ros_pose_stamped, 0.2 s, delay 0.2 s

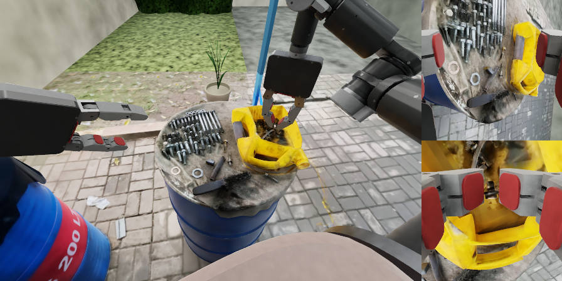R 454 -472 101, -1 -3 -100, -81 -58 2, 15. L 515 21 217, 30 -74 -61, -11 -66 74, 106. Base. Head -24 47. Camera 72 -33 572, 63 -27 -72, -41 -91 -1
right_pose: {position: {x: 0.4537, y: -0.4717, z: 0.1006}, orientation: {x: 0.889, y: -0.458, z: 0.004, w: 0.015}}
right_gripper: {position: 0.0148}
left_pose: {position: {x: 0.5153, y: 0.0207, z: 0.2170}, orientation: {x: 0.896, y: 0.013, z: 0.162, w: 0.413}}
left_gripper: {position: 0.1060}
base: {forward: 0.0000, left: 0.0000, turn_left: 0.000}
head: {pan: -0.419, tilt: 0.819}

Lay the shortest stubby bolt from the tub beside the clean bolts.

right_pose: {position: {x: 0.4608, y: -0.4381, z: 0.1102}, orientation: {x: 0.808, y: -0.589, z: 0.006, w: 0.010}}
right_gripper: {position: 0.0146}
left_pose: {position: {x: 0.5153, y: 0.0209, z: 0.2170}, orientation: {x: 0.896, y: 0.013, z: 0.162, w: 0.413}}
head: {pan: -0.417, tilt: 0.819}
